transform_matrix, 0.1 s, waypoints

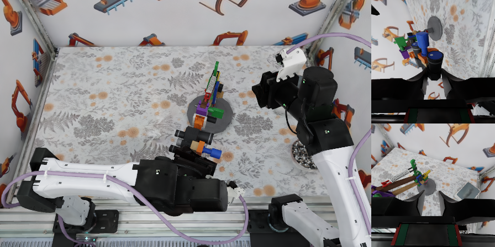R 298 -219 333, 88 36 -30, 38 -93 -1, 40. L 106 -9 285, 69 -32 -65, -60 23 -76, 37. Camera -177 -3 948, 50 -1 -87, 0 -100 1
right matrix: 0.284 0.379 0.881 0.298 0.109 -0.926 0.363 -0.219 0.952 -0.007 -0.305 0.333; gripper: 0.040
left matrix: -0.392 -0.605 0.693 0.106 -0.920 0.235 -0.315 -0.009 0.028 -0.761 -0.648 0.285; gripper: 0.037

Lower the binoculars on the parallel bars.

right matrix: 0.285 0.367 0.886 0.298 0.109 -0.930 0.350 -0.219 0.952 -0.003 -0.305 0.333
left matrix: -0.389 -0.600 0.699 0.104 -0.921 0.223 -0.320 -0.002 0.036 -0.768 -0.639 0.276; gripper: 0.000
